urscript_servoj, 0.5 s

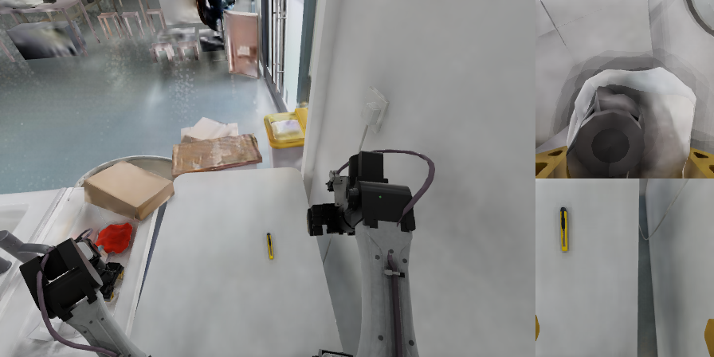R joints -13 76 97 -84 -6 -10, 270 -238 321, 47 0 -88, -1 -100 -1, 94. L joints 40 137 89 -39 -2 -44, 325 478 -74, 0 6 -100, 99 -11 0, 53. Camera -57 -57 815, 70 -4 -71, -7 -100 -1
servoj([-0.2184, 1.3281, 1.6998, -1.4692, -0.0987, -0.1770]) # right
rq_move(0) # right
servoj([0.6994, 2.3987, 1.5495, -0.6883, -0.0351, -0.7641]) # left
rq_move(110) # left

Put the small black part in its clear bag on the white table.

servoj([0.6990, 2.3951, 1.5528, -0.6856, -0.0398, -0.7644]) # left
rq_move(122) # left
